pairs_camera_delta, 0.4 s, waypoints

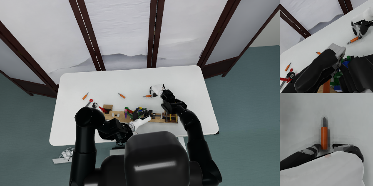R 82 15 1273, -49 47 73, -16 -88 46, 23, tips -18 141 185, -14 180 189, -25 143 149, -46 148 144, -68 151 138. L 1 99 1045, -22 -58 79, 85 28 44, 15, tips 45 123 189, 45 179 195, 49 130 149, 69 135 140, 89 138 130. Camera 1143, 0 -47 -88

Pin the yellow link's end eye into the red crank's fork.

R: position x=-1 y=+3 z=+2 rotation rx=-0.2 ry=-0.1 rz=-0.1 grip=+7 thumb thumb_x=+0 thumb_y=+0 thumb_z=+0 index index_x=+0 index_y=+0 index_z=+0 middle middle_x=+0 middle_y=+0 middle_z=+0 | L: position x=+0 y=+0 z=+0 rotation rx=+0.1 ry=+0.0 rz=+0.0 grip=-15 thumb thumb_x=+0 thumb_y=+0 thumb_z=+0 index index_x=+0 index_y=-1 index_z=+0
